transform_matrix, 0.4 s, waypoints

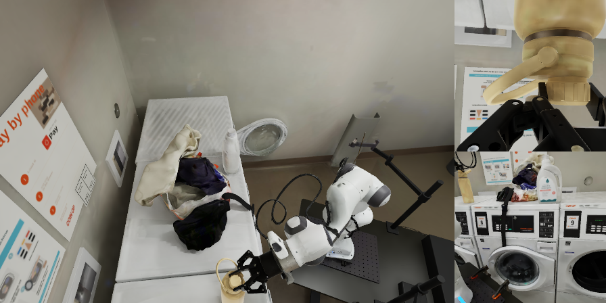R 452 580 280, 73 53 -43, -59 81 0, 42. Camera 394 829 1170, 22 -66 -72, -95 -32 0
matrix: -0.345 -0.589 0.730 0.452 -0.252 0.808 0.533 0.580 -0.904 0.000 -0.428 0.280; gripper: 0.042

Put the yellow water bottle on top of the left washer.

matrix: -0.353 -0.585 0.731 0.452 -0.255 0.811 0.526 0.579 -0.900 -0.001 -0.436 0.275; gripper: 0.064
